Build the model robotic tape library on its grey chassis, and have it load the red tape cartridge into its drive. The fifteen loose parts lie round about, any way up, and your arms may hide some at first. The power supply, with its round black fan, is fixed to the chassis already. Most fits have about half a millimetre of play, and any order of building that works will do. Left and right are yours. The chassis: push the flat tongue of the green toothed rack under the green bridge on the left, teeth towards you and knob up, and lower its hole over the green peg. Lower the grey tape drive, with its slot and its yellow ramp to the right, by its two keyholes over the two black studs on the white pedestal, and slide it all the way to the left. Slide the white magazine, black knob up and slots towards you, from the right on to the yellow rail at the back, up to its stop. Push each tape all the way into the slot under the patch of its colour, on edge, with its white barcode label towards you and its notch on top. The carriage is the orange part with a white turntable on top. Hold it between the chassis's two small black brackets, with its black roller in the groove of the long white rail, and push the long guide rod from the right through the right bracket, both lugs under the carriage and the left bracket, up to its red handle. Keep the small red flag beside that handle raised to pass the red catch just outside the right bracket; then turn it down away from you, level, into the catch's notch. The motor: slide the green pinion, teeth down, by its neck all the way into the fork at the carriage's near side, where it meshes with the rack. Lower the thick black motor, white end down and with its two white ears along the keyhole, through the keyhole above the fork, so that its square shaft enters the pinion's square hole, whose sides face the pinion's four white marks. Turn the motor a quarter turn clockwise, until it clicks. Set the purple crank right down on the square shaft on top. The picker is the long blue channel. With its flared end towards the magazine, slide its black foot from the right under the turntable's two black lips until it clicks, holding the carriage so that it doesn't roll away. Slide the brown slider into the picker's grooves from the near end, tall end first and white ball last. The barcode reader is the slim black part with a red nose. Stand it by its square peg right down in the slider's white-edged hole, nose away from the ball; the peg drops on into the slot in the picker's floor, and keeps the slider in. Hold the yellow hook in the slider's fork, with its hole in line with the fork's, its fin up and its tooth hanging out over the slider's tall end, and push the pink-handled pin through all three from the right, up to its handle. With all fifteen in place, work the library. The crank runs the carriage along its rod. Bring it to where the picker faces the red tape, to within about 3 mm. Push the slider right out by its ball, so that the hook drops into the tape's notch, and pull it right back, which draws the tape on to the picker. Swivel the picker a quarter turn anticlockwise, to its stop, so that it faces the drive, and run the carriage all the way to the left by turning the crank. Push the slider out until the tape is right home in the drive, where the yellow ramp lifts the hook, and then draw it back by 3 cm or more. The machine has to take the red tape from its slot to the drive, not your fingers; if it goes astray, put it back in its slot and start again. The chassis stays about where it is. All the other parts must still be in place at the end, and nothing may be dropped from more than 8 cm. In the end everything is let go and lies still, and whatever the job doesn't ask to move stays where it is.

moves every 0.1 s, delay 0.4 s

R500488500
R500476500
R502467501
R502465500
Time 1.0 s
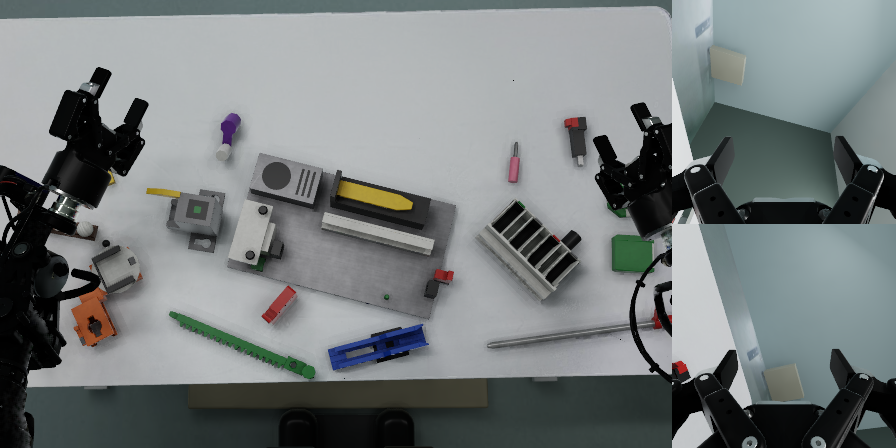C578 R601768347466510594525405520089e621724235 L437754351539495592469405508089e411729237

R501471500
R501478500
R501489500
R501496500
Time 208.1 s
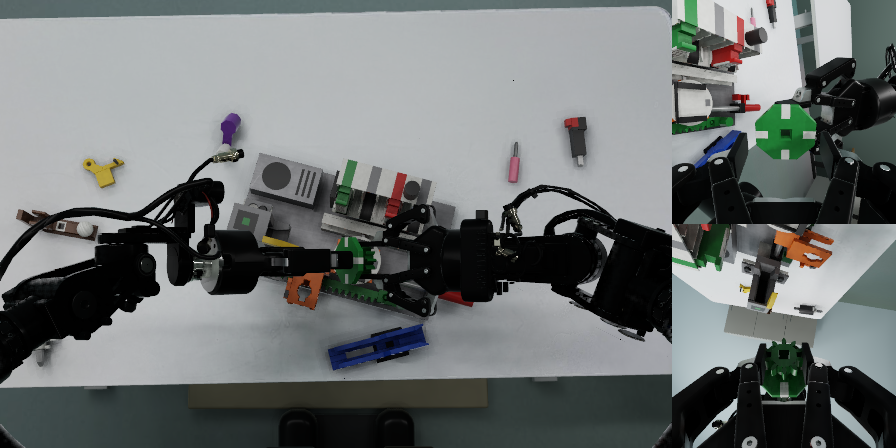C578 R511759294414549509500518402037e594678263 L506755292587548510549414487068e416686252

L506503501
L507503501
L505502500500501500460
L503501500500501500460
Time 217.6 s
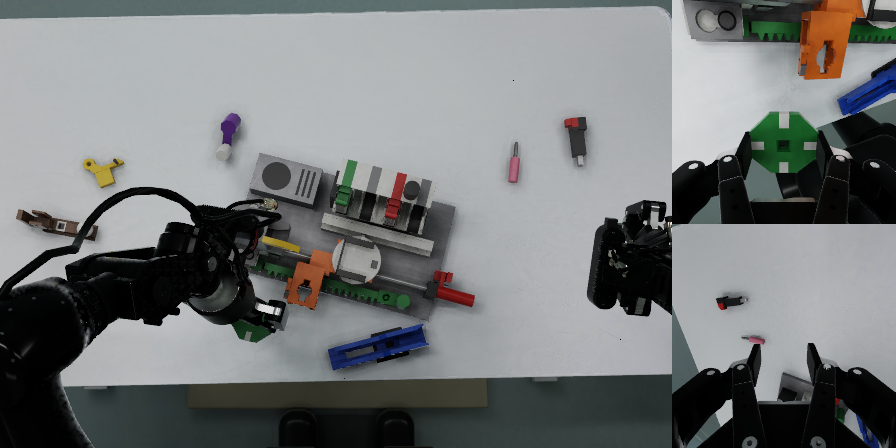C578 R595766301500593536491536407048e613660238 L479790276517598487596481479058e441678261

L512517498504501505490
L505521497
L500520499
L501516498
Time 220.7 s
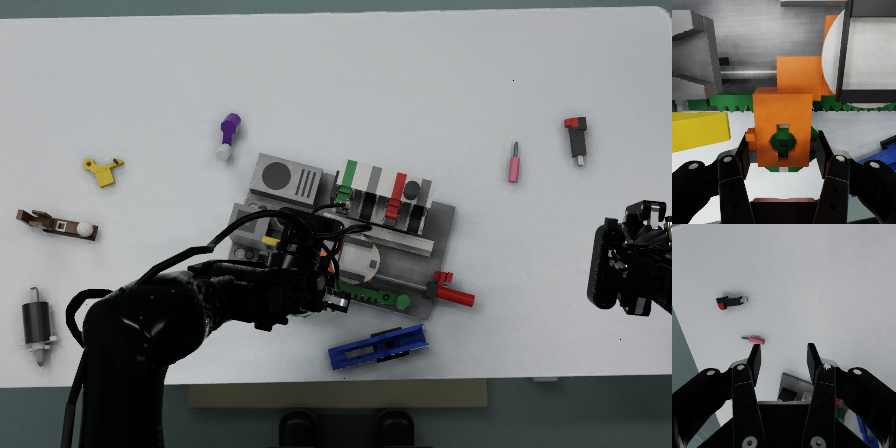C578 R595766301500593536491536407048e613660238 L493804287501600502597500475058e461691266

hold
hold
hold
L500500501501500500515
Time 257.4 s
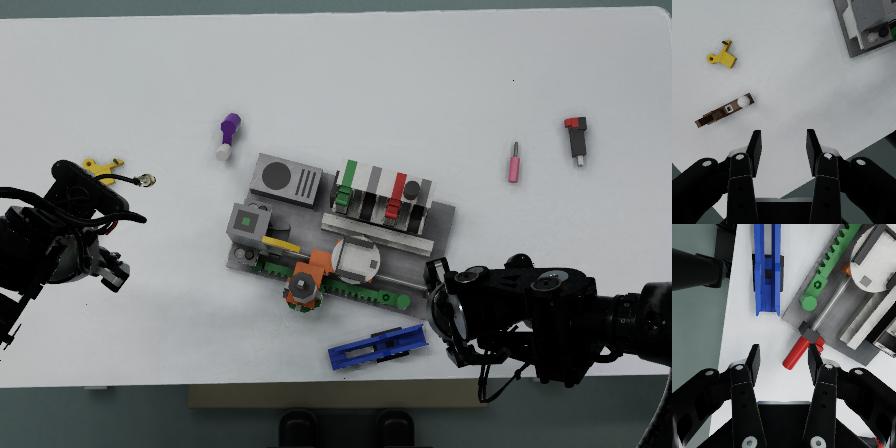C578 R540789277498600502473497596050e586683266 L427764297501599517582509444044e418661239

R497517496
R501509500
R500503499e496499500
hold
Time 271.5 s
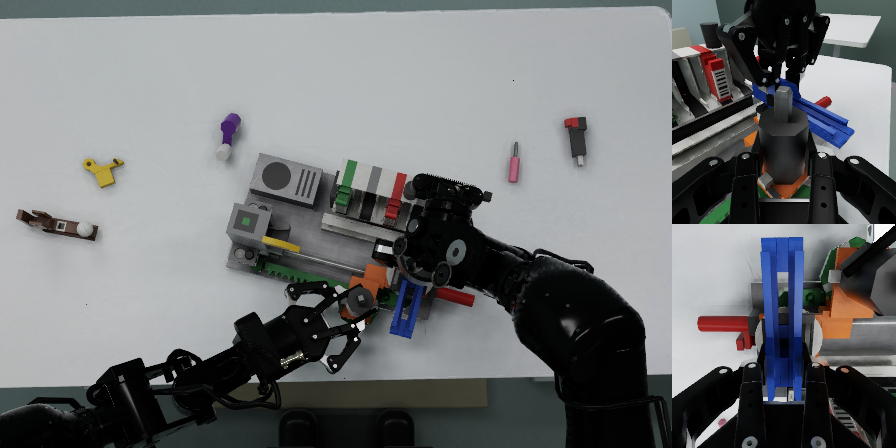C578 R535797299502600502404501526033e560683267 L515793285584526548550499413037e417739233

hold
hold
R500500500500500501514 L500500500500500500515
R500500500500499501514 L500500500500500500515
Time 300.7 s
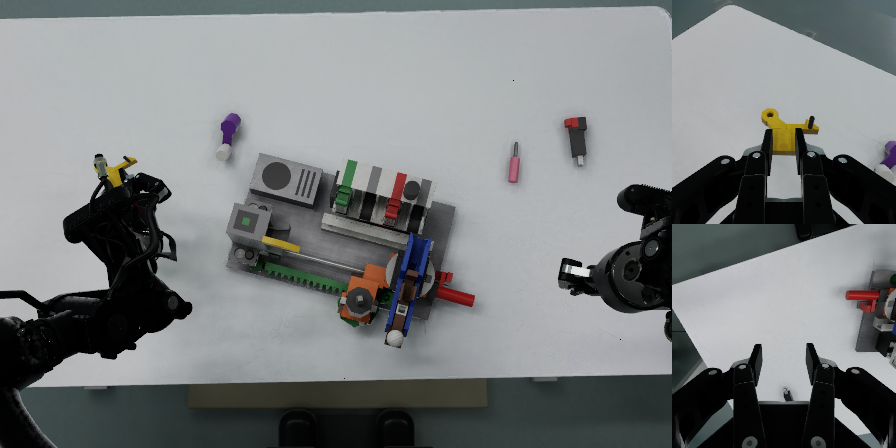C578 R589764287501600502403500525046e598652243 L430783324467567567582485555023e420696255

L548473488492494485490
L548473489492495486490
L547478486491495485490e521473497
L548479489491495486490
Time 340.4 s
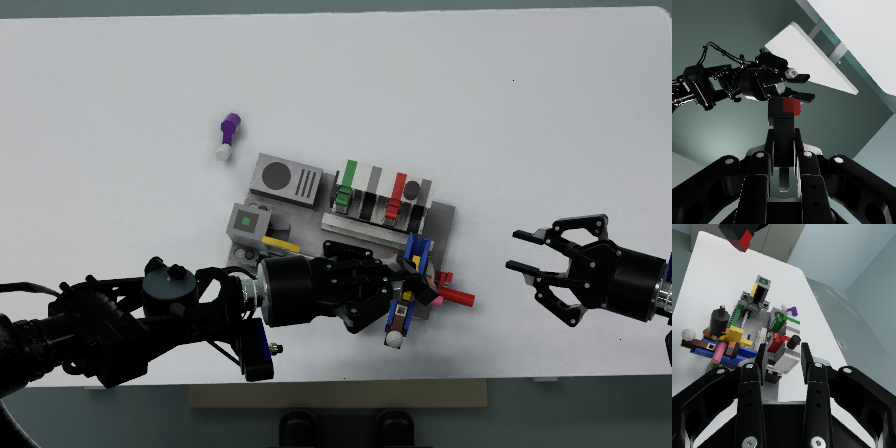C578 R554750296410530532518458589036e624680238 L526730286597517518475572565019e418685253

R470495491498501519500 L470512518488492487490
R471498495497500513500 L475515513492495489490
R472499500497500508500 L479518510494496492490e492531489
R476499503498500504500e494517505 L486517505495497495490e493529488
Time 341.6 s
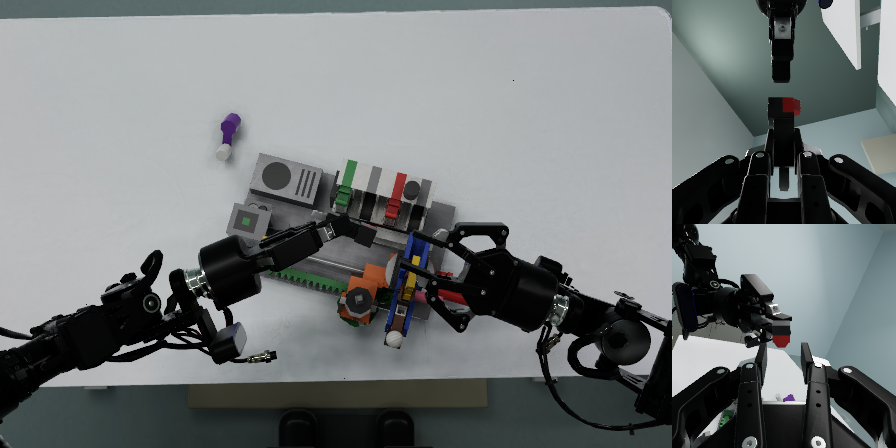C578 R525740294407488533536467587036e623706243 L508735300592489538498595532019e408709245

hold
hold
hold
hold
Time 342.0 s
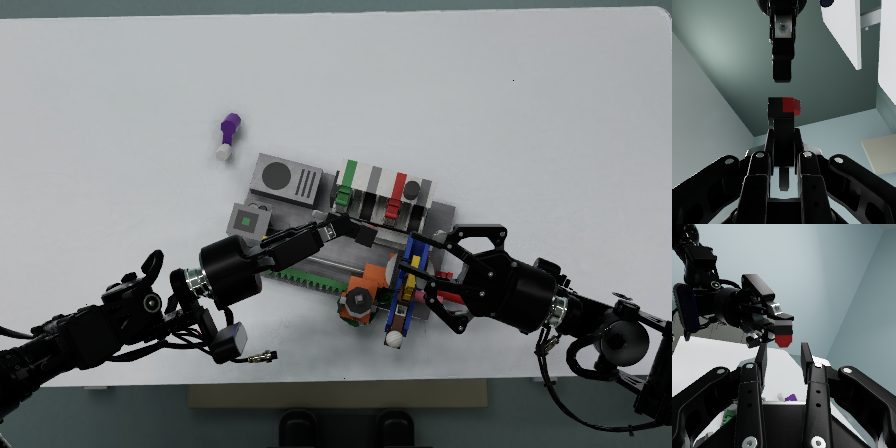C578 R524741294407488534536468588036e622706243 L508735300592489538498595532019e408709245

R492499503
R485498506
R484497506
R487498505e496511501
R490499505e498512498
R493502503
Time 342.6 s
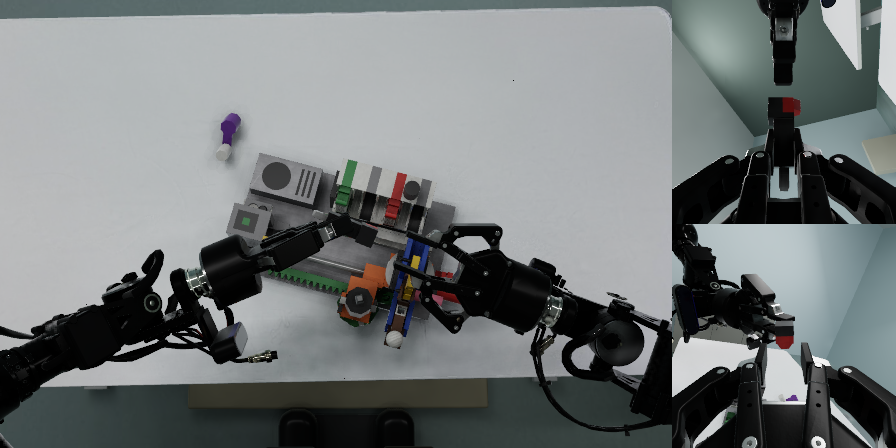C578 R521740295407488533536469588036e621707244 L508735300592489537498595532019e408709245

R494502503
R496501502
R496500503
R495500504
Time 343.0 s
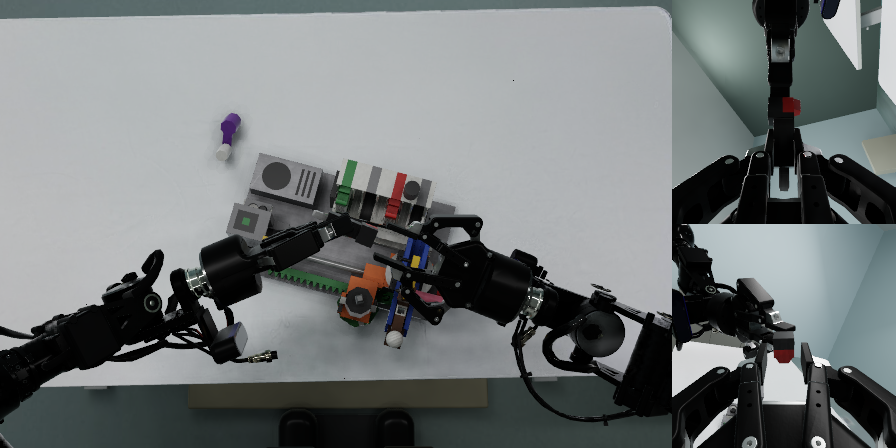C578 R517739296406487533535468588036e620710246 L508735300592489537498595532019e408709245

R494500504e498509499
R497500503501501500464e500508497
R500503500500501500464
R501503500500500500478
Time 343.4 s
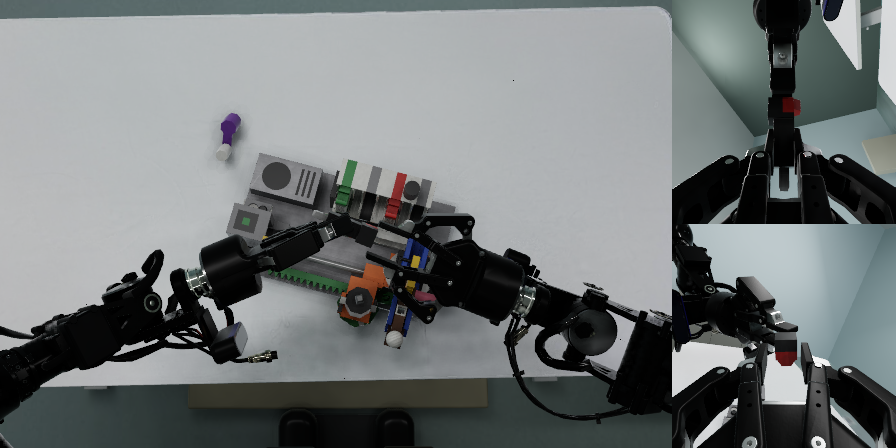C578 R514739297406488533535469588036e619711246 L508735300592489537498595532019e408709245

R501502501500500500479
R501502501499500499479
R501503500499501499479
R501502500
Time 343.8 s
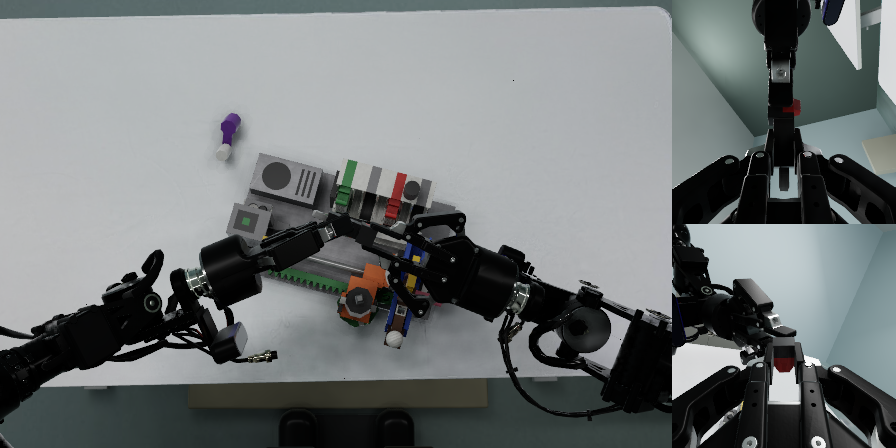C578 R513738298407487533536468588022e618713246 L508735300592489537498595532019e408709245

R501502501
R501502501
hold
L499499500500500500514
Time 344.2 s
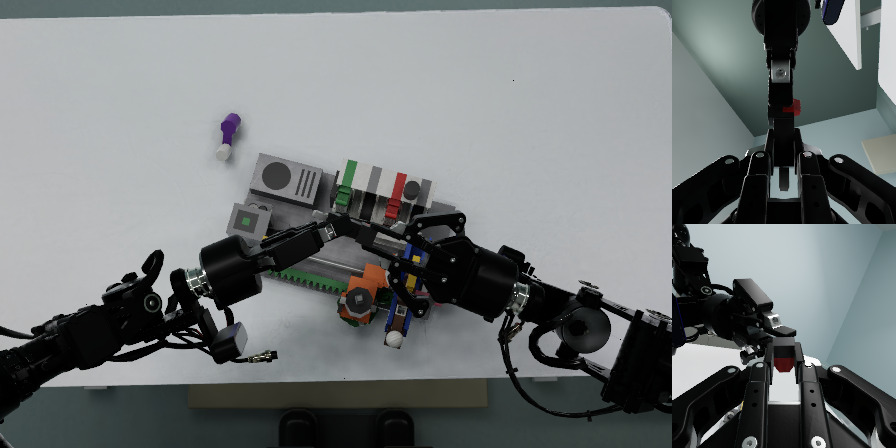C578 R513739298407487534536468588022e618713246 L508735300592489537498595532019e408709245

L500499500500500500512
L500499500500500500509
hold
hold
hold
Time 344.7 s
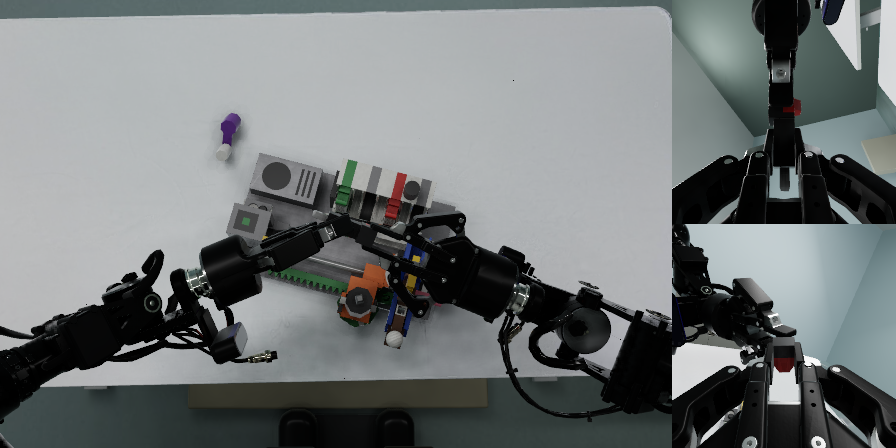C578 R514739298407488534536468588022e618713246 L508735300592489537498595532028e408709245

hold
L490502496
L483503493
L482504493
L489504496
L491504496e494510487
L491503496e494511486
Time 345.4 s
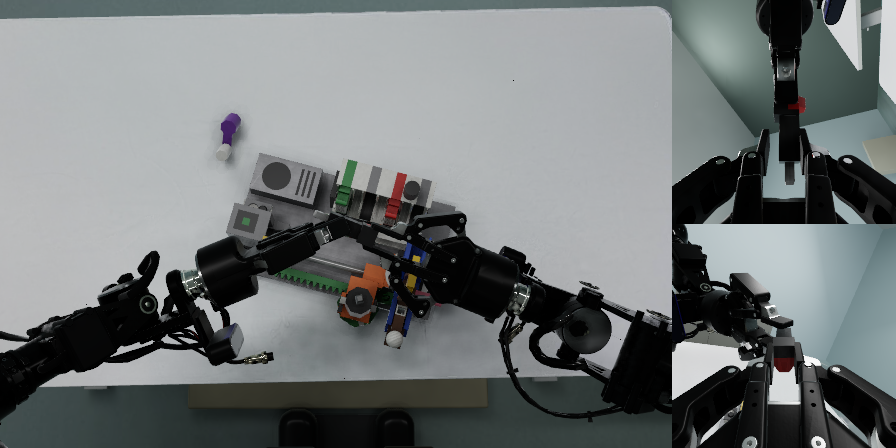C578 R514739298407488534536468588022e619713246 L505735298592489537499595533029e407710243

L490505496
L492505496
L493503496
L493503496e496510488
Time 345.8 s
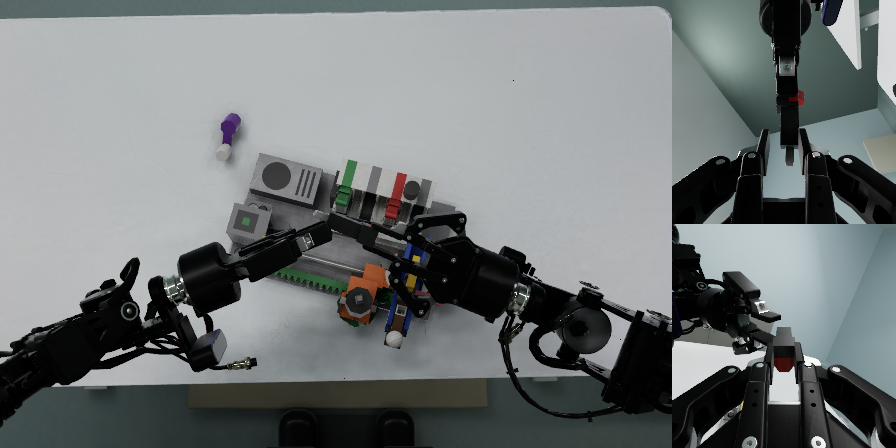C578 R514739298407488534536468588022e619713246 L501735297592488537499594533030e403712238

L493503496e496513486
L494506497
L498505498
L500503499
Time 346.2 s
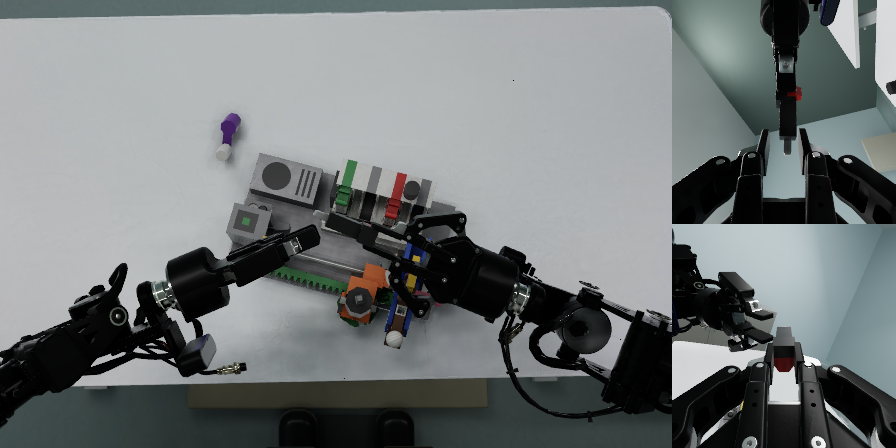C578 R514739298407488534536468588022e619713246 L498735296592488537499594533030e402713235

hold
hold
hold
hold
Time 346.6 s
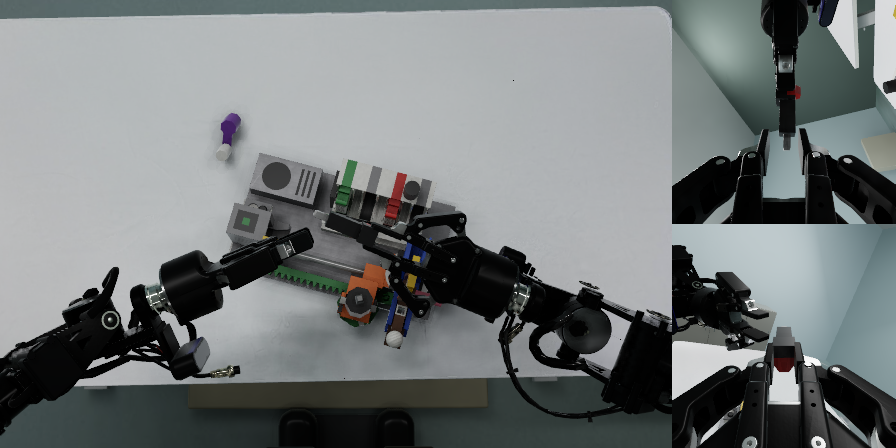C578 R514739298407488534536468588022e619712246 L497736295592489537498595532030e400714231

hold
R501503498502497495490 L492503502500498503500
R502506496504494491490 L483505503500497507500
R505509496506491484490 L469508505500494513500
R506513494508488478490 L459510506500492517500e485480473
R508512495510487476490 L453511507500491519500e486478470
R508513494510486475490 L450515506499491520500
R508513494510486475490 L450514506500491521500
R507512494510486475490 L450511508501491520500
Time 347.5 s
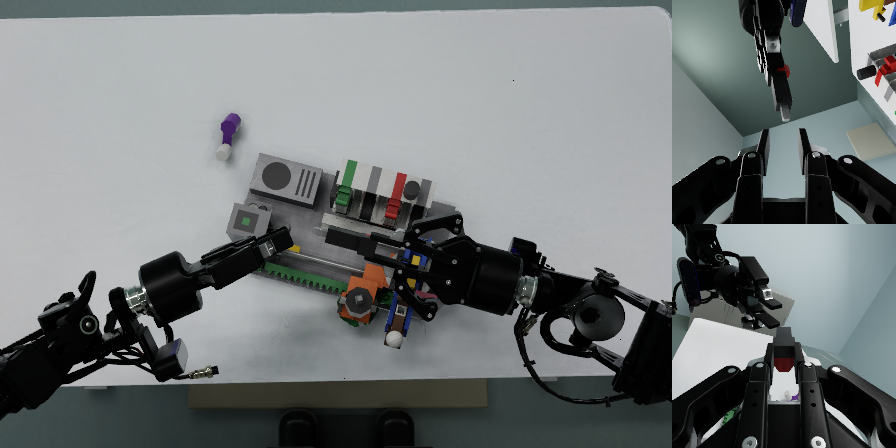C578 R515744295402507521516457589022e619706247 L486739297590504544481593532030e397708226

R507513494510486474490 L451510508500491520500
R506513493510485475490 L451510507500491520500
R506512492510485475490 L452509507500492520500
R506513492510485475490 L451510507500492520500
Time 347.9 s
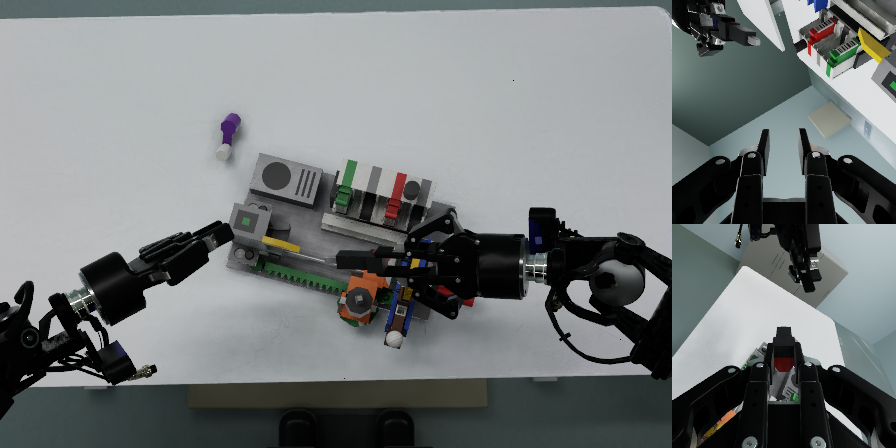C578 R519751292409542504479447582022e618695249 L467745300579529555451583527030e393699217

R505513491509484475490e468466515 L453509508501492519500
R505514490509484474490e457455515 L454509508500491519500
R505512493510484474490 L460507507500492516500
R505511492510483474490 L467505505501494514500
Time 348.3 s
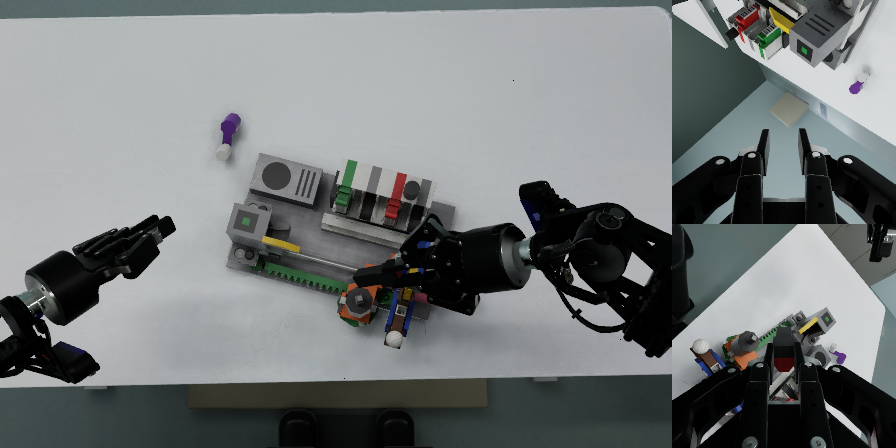C578 R524758289432573495444452567022e610684254 L447751303560550563426565519030e392691211

R505512492509484475490 L472505504501495512500
R505512493509485476490 L477504503500496509500
R505511494508487479490 L484503503500497506500
R505510494507489481490 L487502502500498505500
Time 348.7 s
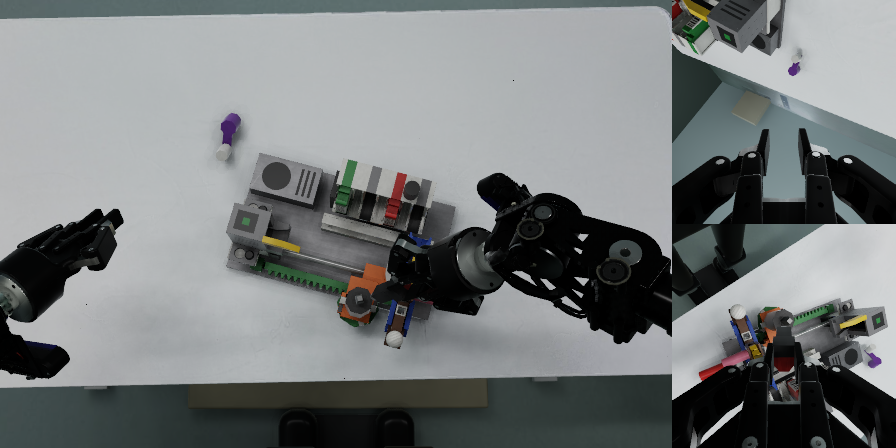C578 R527764286465593493416472547022e593670258 L430755306538562569411544510030e392688209

R504514496505493487490e455493492 L493500501
R502519498503495492490 L498499501
R502519499501497496490
R500517500
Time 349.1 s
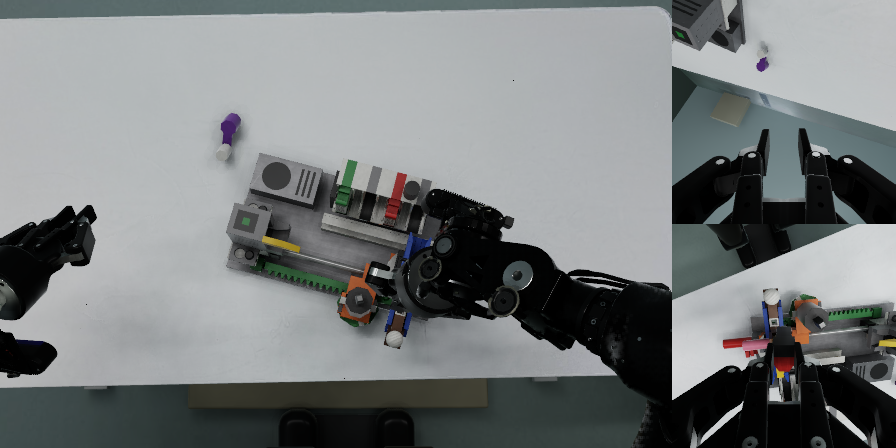C578 R530768283496600499405496530022e572661258 L423756307529565570407535506030e392687208

R501510500e490503500
R501504500e492499497
hold
hold
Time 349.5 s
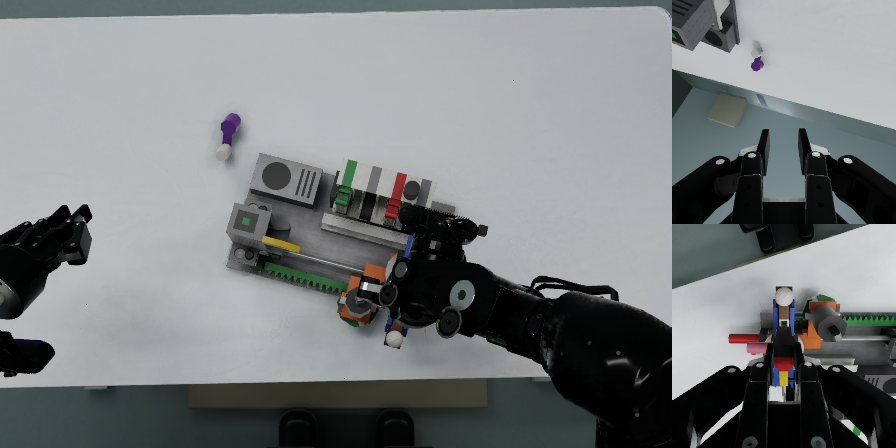C578 R530775283502600502403502526022e562661257 L423756307528565570406534506030e392687208

hold
R499502500
R499505500
R500505500
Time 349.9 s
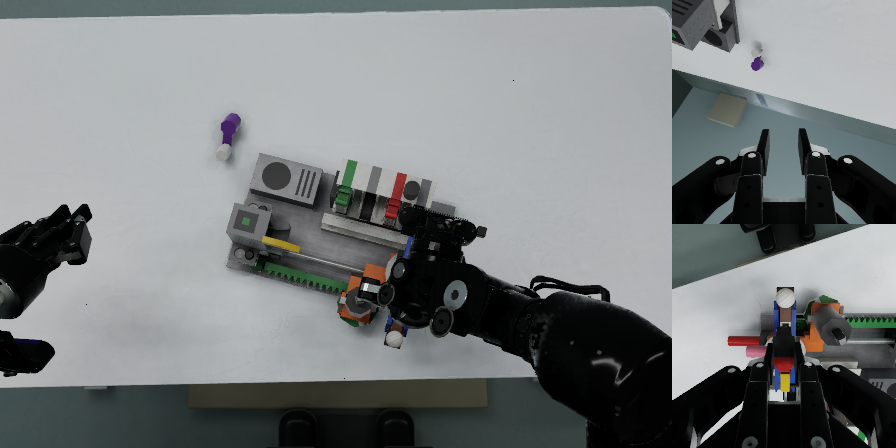C578 R530776283502600502403502525022e560662257 L423756307528565570406534506030e392687208

R500506500
R500507500501500500490
R500506500
R501503499
hold
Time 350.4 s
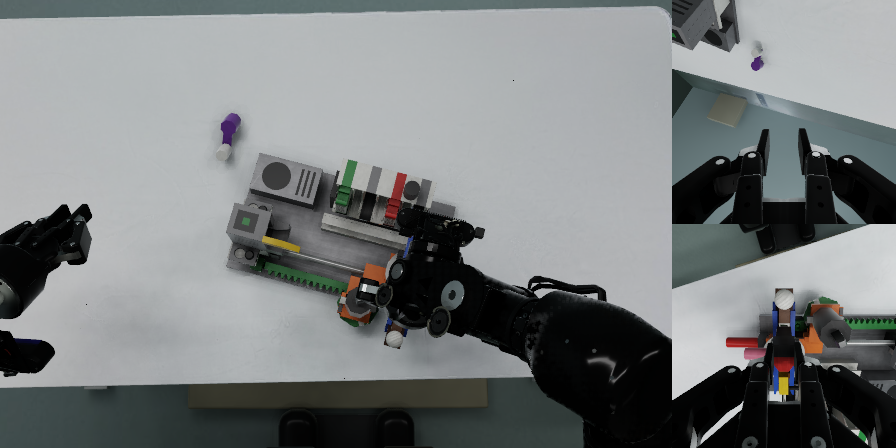C578 R529777283502600502403502526022e559663258 L423756307528565570406534506030e392687208

hold
hold
R501504500
R501507500
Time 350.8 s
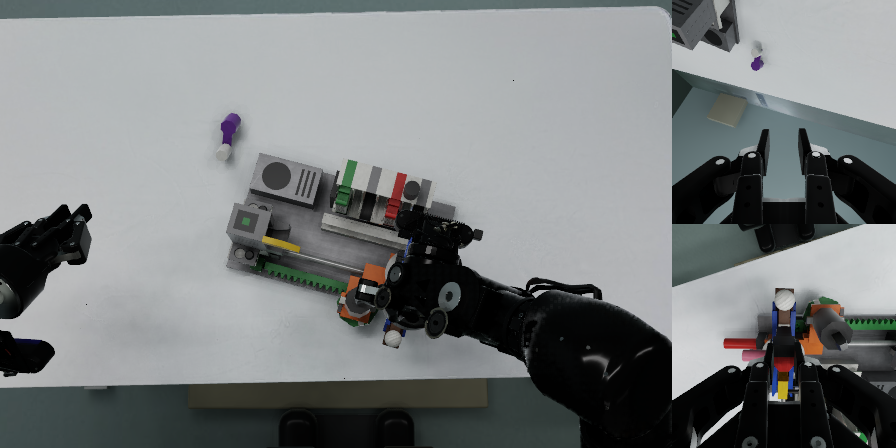C578 R529779283502600502403501525022e559664258 L423756307528565570406534506030e392687208

R501505500
R500505500
R500506500
R500505500
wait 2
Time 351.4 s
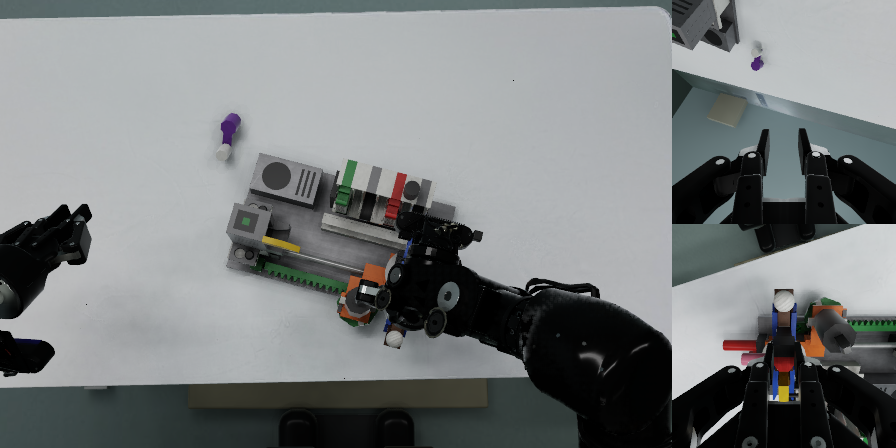C578 R530781283502600502403501525022e558665259 L423756307528565570406534506030e392687208

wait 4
R501501500500500500515
R501501500500500500515
R501501500500500500512
hold
hold
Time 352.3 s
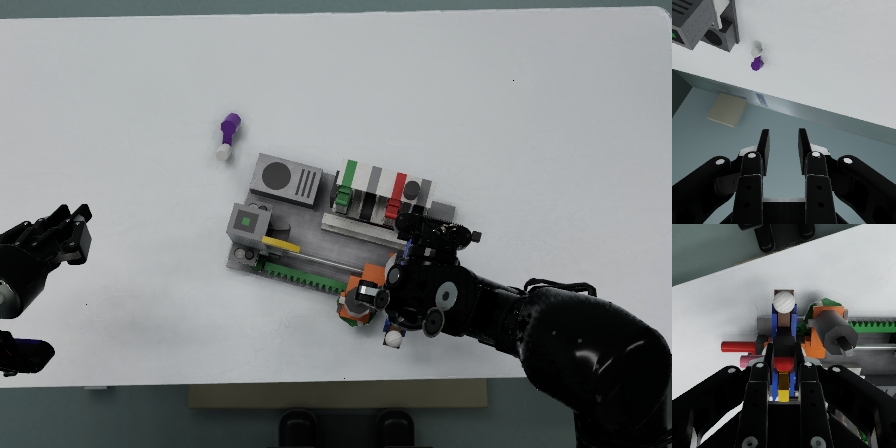C578 R529782283502600502403501525023e558665259 L423756307528565570406534506030e392687208

hold
hold
R500489499
R500477499
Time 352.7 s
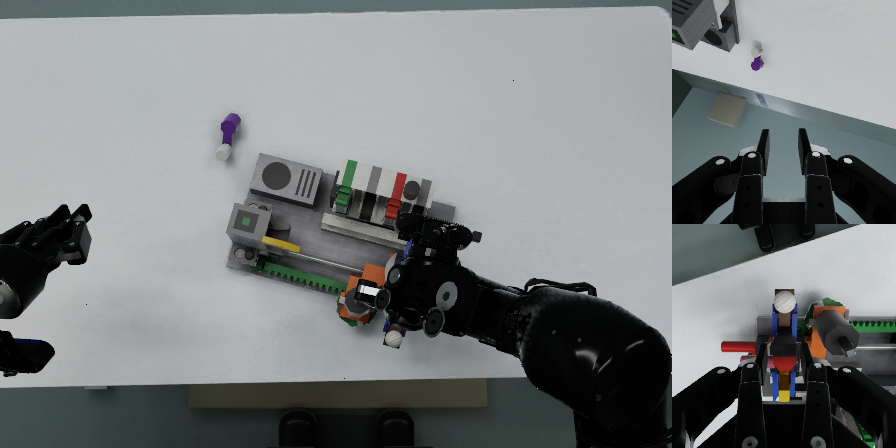C578 R530782283502600502403501525035e558664259 L423756307528565570406534506030e392687208

R498471500
R499471501
R499482500
R499494501
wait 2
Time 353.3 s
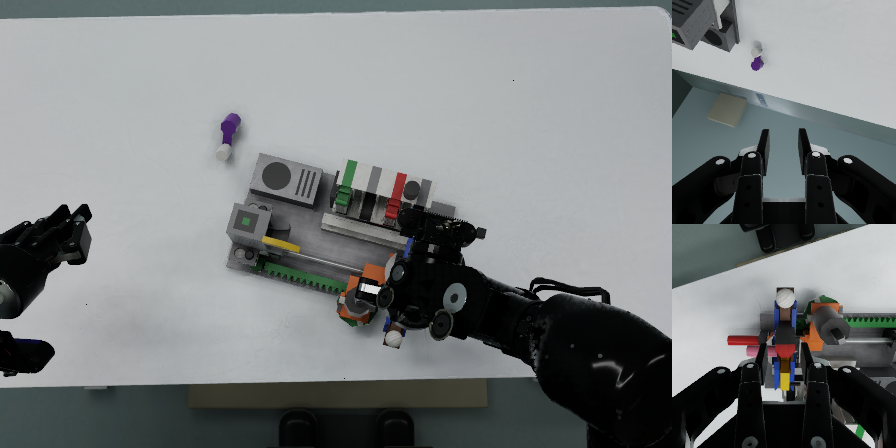C578 R530772283502600502403502525035e560660256 L423756307528565570406534506030e392687208

hold
R510494500501500500500 L502503502502503504514
R520490501503500500500 L504505504504506509514
R537485505506499500500 L510509507506511514509
R549482506506499500500e525475479 L514511510508515518500
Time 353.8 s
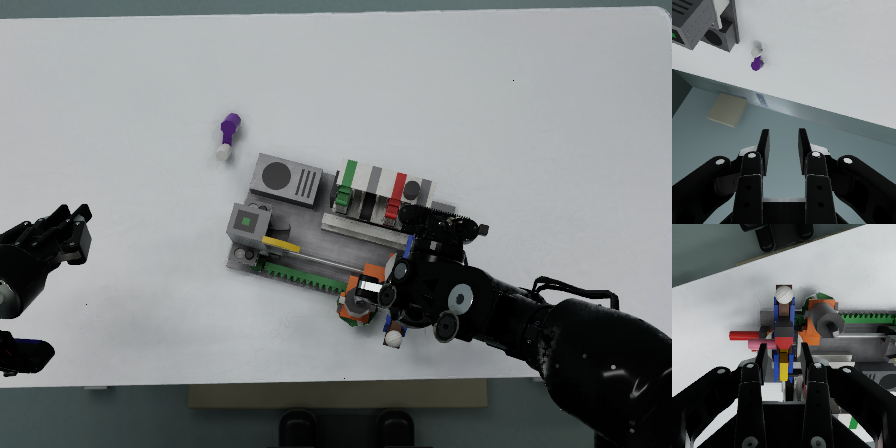C578 R530771283502600503403501525035e562657254 L423756307528565570406534506030e392688209

R557483506504500500500e528477478 L517512512510517520500
R561485506504500499500 L518512512510518520500
R559490505501501500500 L518513511509519520500
R556494504 L517512512509519520500
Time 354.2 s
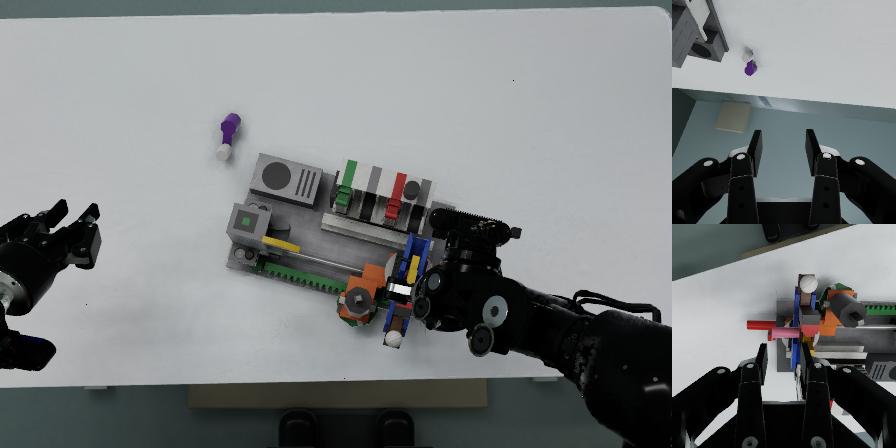C578 R544766284502600508403500524035e570652250 L425759310524564572403512522043e392690211

R549498505497502501500 L516512513509520519500
R543501503496502502500e524505497 L516512513509521519500
R535503505497502502500e517506500 L515512512508520519500
R530505503496503501500 L516512512508520519500
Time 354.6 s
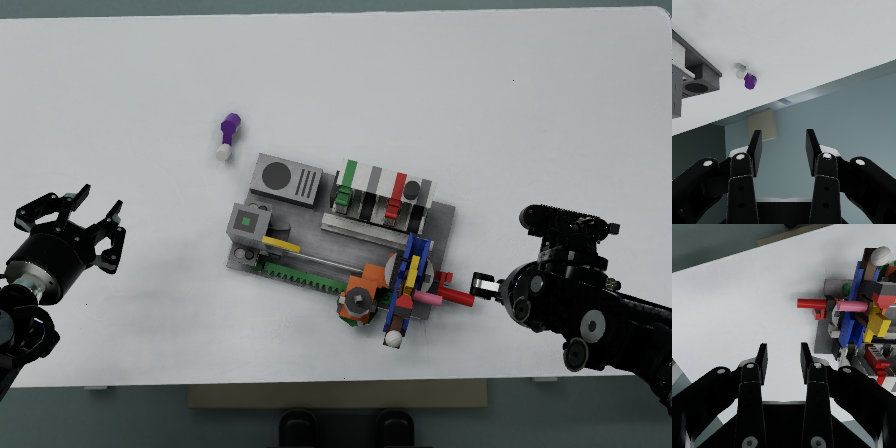C578 R569762286504599511403502523035e583648244 L430765314524561575415477547043e393695217

R521504503497502501500 L516512512508521519500
R516504502 L516512511508522519500
R507502501 L515511512507521520500
R502501500 L515512512507521520500
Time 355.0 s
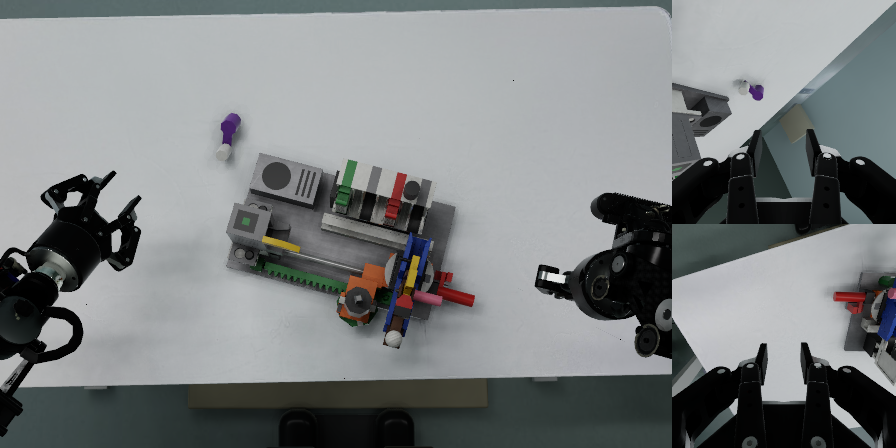C578 R584763286503600504403502525035e592649243 L435770319529559575443448564043e395700223

L516511512507522519500
L515512511506521520500
L515511512506521521500
L516510512506522520500
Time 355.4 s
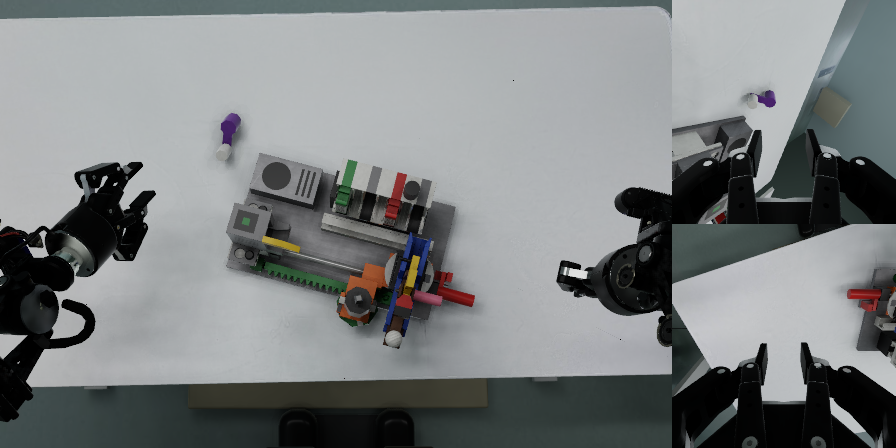C578 R589764287503600503403502525035e595651243 L440775324535560572484428568043e397703230

L515510512506521520500
L514511512506520521500
L515511512505521522500
L515511512505521522500
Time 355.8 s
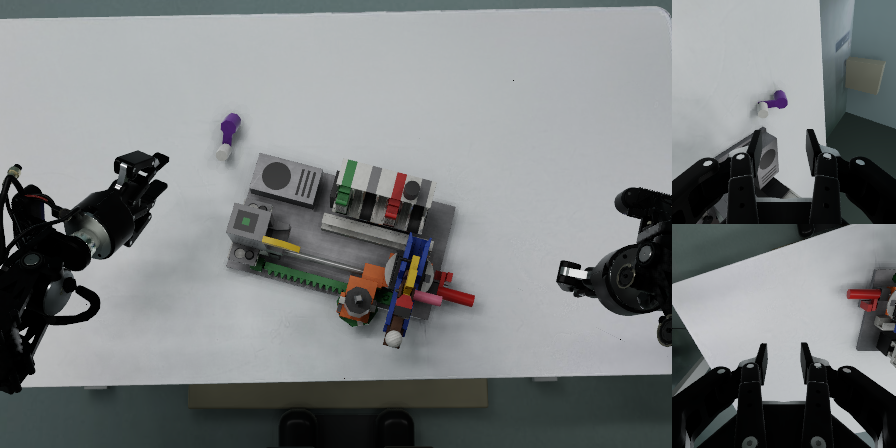C578 R588764287502600503403501525035e595651243 L445780328537565566528424559043e402704237

L515510512506520522500
L516510511506520522500
L516510511506519522500
L515510512506519523500
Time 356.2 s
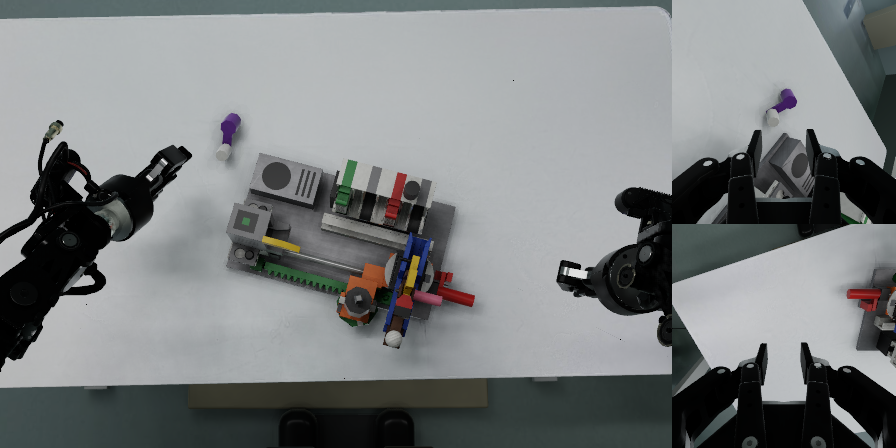C578 R588764287502600503403501525035e595651243 L449784333534571561566436538043e408705245

L515510512507518523500
L515509511507517522500
L513509509506515519500
L512508509505513517500
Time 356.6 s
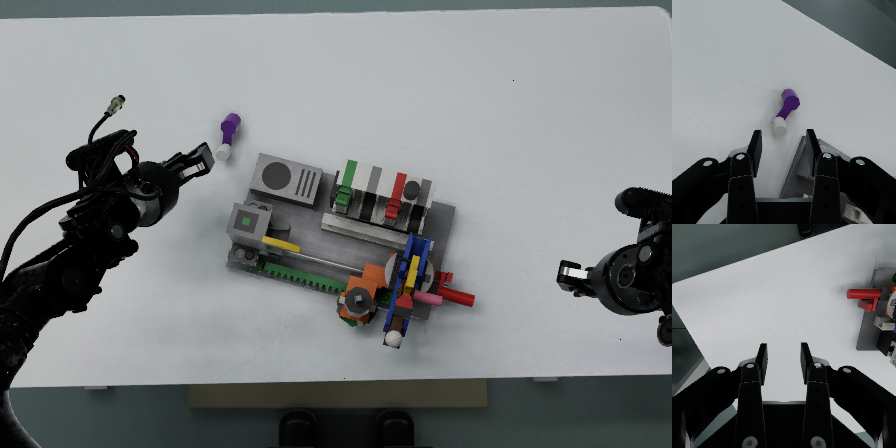C578 R588764287502600503403501525035e595651243 L454789337526576560591461510043e416704253

L509509509504510514500
L510510510504508510500e515512506
L506511510502504505500e513515504
L504514507
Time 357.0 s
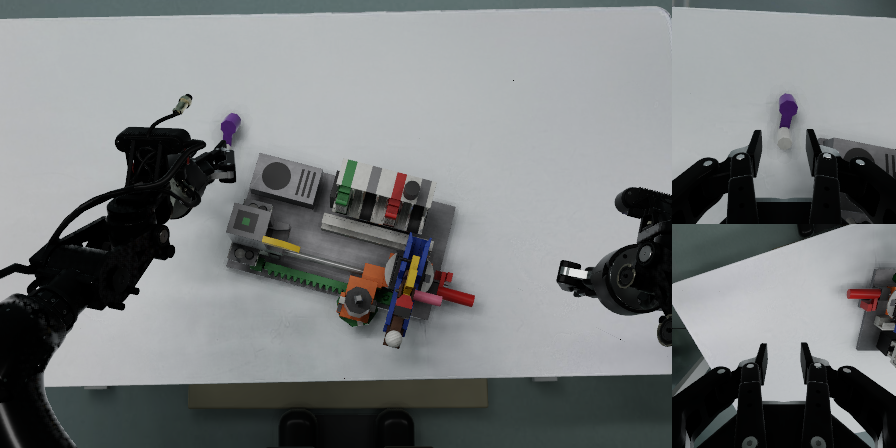C578 R588764287502600503403501525035e595651243 L458792341517576562598489487043e424705258

L503509505
L503504501
L501502499
hold
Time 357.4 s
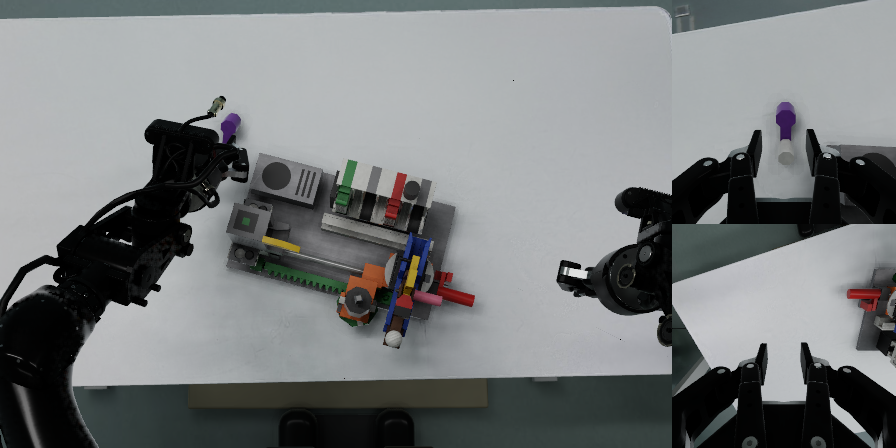C578 R588764287502600503403501525035e595651243 L460796345514575564598498480043e430709260

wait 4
L502506505
L503511509
L503512509
L503510506
L502508505
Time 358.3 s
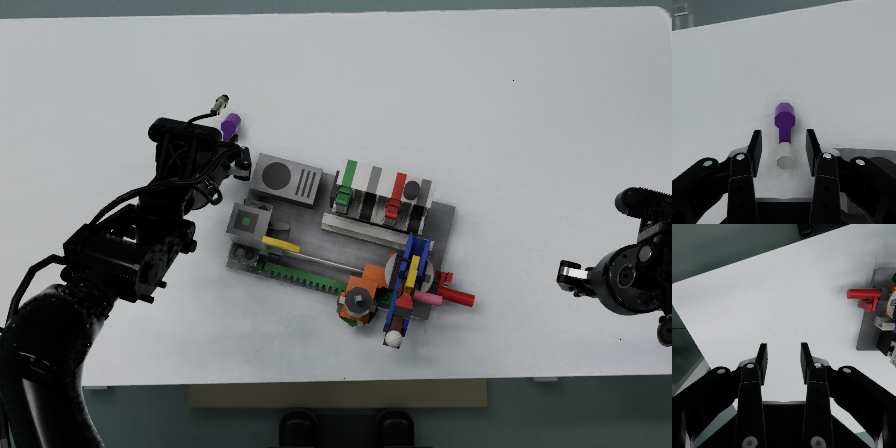C578 R588764287502600503403501525035e595651243 L461798347515576564598498480043e432712261

L501506503
L501505503
L501506503
L501506504
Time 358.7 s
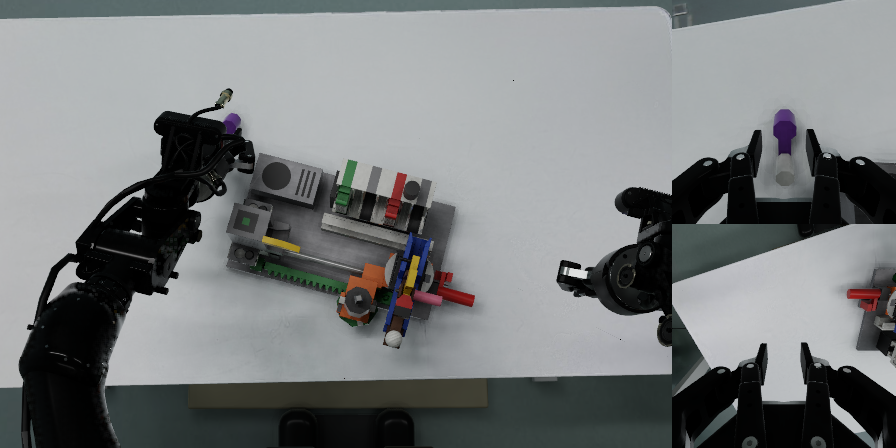C578 R588764287502600503403501525035e595651243 L462801350515576564598498480043e437716261

L501507504
L501504503
L501503500500500501460
L500501500500500501460
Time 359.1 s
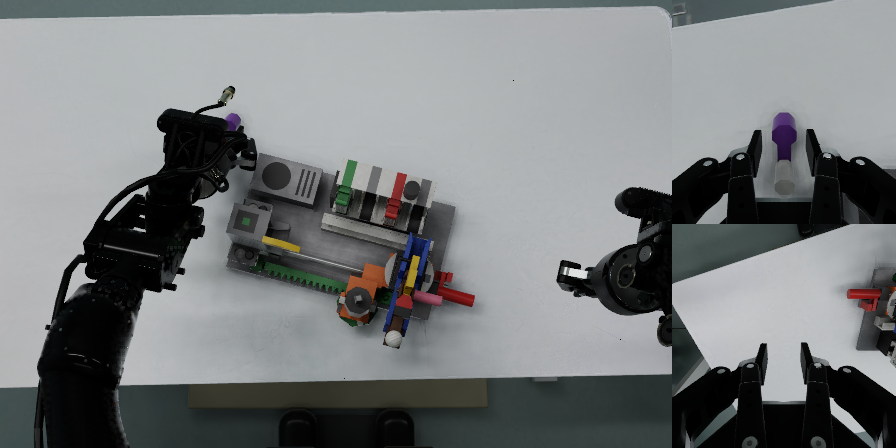C578 R588764287502600503403501525035e595651243 L462803351515576564598498480043e441719261

L499500500500500500470
L500500500500500500477
L499500500500500500477
L499500500500500500477
